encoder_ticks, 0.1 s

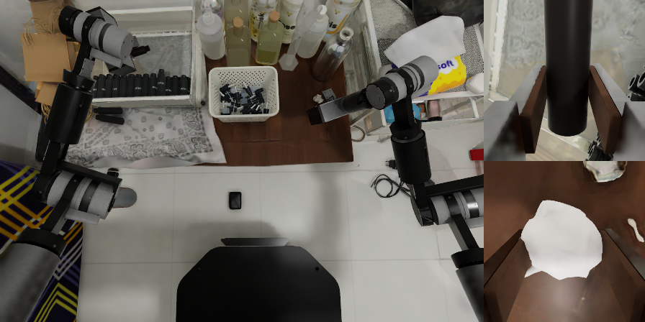R joints 153 -90 -117 -65 26 109 9, 673 -190 60, 21 7 -97, 34 -94 0, 37. L joints -143 -93 116 -57 -9 90 47, 850 389 92, 35 5 -94, -88 -33 -34, 22. Torso joints 203. Base. Camera 411 52 816, 15 0 -99, 0 -100 0
3788,1020,714,1303,2345,3291,2146,37,419,992,3371,1396,1945,3068,2584,22,203,0,0,2048

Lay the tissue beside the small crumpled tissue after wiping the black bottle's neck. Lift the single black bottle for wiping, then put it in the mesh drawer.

3795,1005,722,1339,2330,3296,2134,0,414,988,3373,1425,1945,3045,2585,0,203,0,0,2048
